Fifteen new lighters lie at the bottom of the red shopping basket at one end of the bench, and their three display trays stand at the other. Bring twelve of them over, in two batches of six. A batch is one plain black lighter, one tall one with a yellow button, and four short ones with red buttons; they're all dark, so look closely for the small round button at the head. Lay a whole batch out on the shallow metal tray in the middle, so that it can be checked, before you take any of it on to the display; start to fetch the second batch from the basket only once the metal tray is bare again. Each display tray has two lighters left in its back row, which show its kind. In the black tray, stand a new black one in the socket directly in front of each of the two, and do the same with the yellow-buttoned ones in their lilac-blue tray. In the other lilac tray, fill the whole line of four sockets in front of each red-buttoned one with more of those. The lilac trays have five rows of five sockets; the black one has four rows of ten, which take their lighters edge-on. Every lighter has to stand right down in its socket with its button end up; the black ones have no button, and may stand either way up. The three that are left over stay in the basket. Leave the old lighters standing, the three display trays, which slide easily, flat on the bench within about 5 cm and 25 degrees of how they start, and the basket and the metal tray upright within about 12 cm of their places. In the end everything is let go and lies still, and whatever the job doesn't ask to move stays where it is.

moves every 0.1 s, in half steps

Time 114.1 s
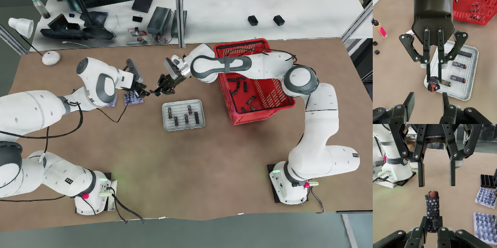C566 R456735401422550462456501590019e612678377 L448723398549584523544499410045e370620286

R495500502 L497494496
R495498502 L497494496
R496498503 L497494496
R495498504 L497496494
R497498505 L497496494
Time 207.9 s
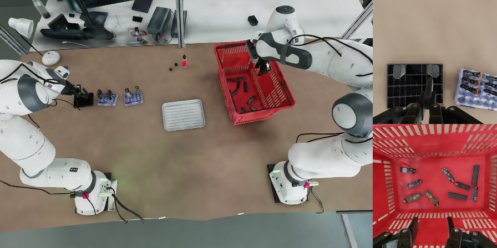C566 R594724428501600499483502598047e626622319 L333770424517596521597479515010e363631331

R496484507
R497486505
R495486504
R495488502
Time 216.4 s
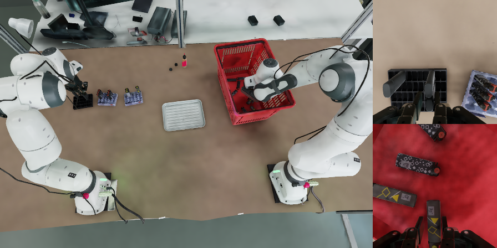C566 R602790422500600500427500569025e634637352 L334773428498600497599502517022e371637340

R500500504500500500468 L511376481504502497500
R501500503500500500480 L515360465506504494500
R500460500500500500480 L519362453506508494500
R500422500500500500480 L521374445505510491500
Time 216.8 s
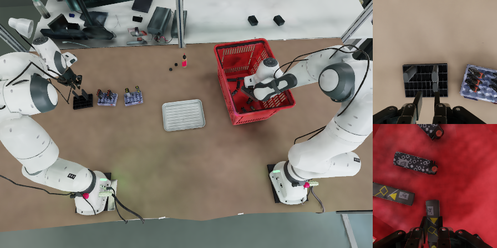C566 R602789423500600501428499569019e634636351 L333756427497600497599503514022e370631331

R500394496 L524396445505510491500
R506374490 L524416449504510493500
R511378481 L522436455506512494500
R514390476 L523450462505512496500
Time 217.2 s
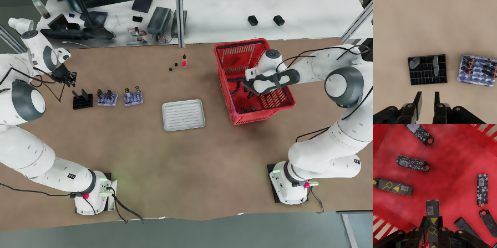C566 R600776426500600502429499570019e633632344 L333744423498600498599502510022e367626321

R514416471497496498490 L521468470505510496500
R513436468496496500490 L521478475505506496500
R511458467496496500490 L521486479503506495500
R509472466495496502490 L520488481503504495500
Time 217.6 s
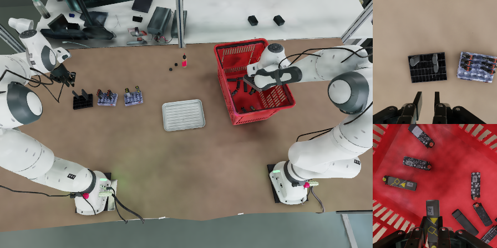C566 R601768426501600502429499570019e632628338 L333743422498600498600503508022e366625318

R509480466495496502490 L519486483503504495500
R509484468495496502490 L518486485505504496500
R510482469495496502490 L515486485505504496500
R508482470495496502490 L511486488505504496500
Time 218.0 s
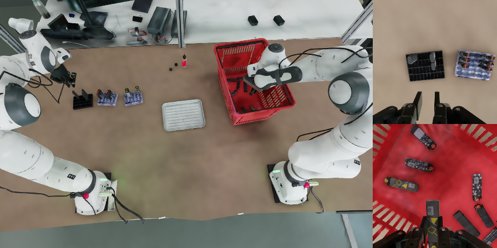C566 R601768425500600501429500570019e632628337 L335742420499600498600501508022e366624316

R509482475 L507490492
R507484483 L503496499
R503490490
R500496496 L496506507
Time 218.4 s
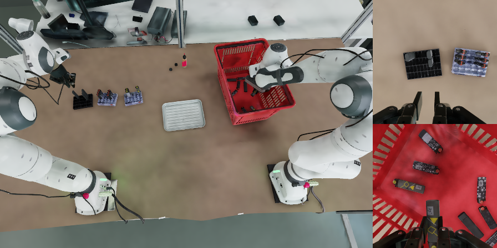C566 R602765422500600500428501569019e631626334 L336740418501600500600499506022e365623313

L495506509
R498504503 L495506509
R497504505 L496506507
R497504505 L494506506
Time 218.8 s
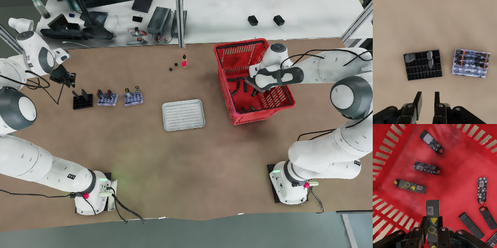C566 R602765421501600500428501569019e631626333 L336740419500600500600500506022e365623313

R497504505 L495506504
R497504505 L495506504
R497504505 L495506504
R497504505 L495506504
R497504505 L497504505
R497504505 L497500505
